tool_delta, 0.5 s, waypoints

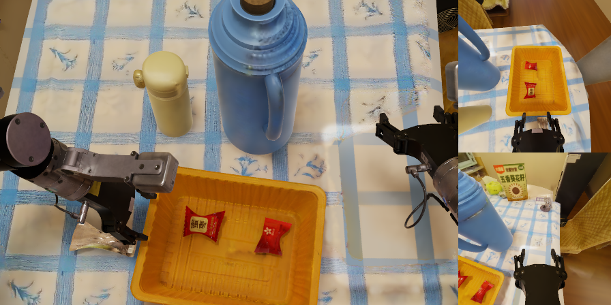R 230 664 316, -10 57 82, 99 0 13, 71. L -161 743 204, 43 90 -9, -14 -3 -99, 59. Camera 849, -4 93 38, 100 4 0

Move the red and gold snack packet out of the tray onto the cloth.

L552484524502501502499
